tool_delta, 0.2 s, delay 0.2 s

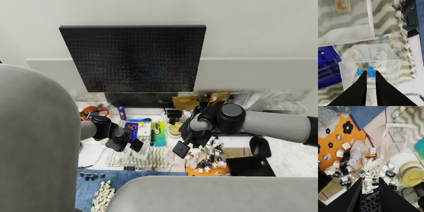R 124 546 300, 0 100 1, -77 0 63, 21. L -173 663 345, -1 100 -1, -40 -1 -91, 11. Base. Camera 715, 0 74 68, 100 0 0

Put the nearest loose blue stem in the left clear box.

R500500500500500500501 L502501504500500500489 B500500500
